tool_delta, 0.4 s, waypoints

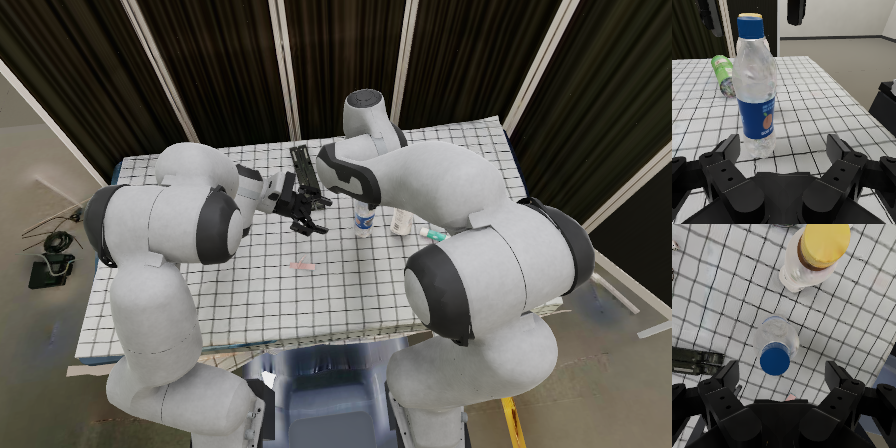R 54 887 588, 4 100 -3, 44 -4 -90, 85. L -45 973 572, 90 43 -12, -12 -3 -99, 85. Camera 1114, -2 87 49, 100 2 0

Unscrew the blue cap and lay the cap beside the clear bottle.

R502495496505498499501 L494473526499514503500
